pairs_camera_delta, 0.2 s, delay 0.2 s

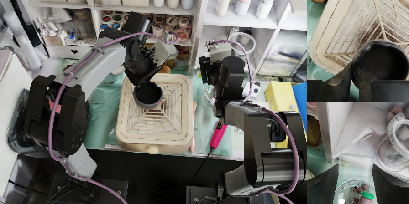R 196 -125 924, -8 -70 71, 97 -22 -11, 54. L -30 -58 884, 39 26 88, 48 76 -44, 10. Camera 863, 0 -53 -85

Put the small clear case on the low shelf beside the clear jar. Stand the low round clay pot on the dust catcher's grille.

R: position x=+7 y=-1 z=+34 rotation rx=+4.1 ry=-3.3 rz=+15.4 grip=-40 | L: position x=+16 y=+5 z=-7 rotation rx=-0.6 ry=+0.7 rz=-2.6 grip=-10
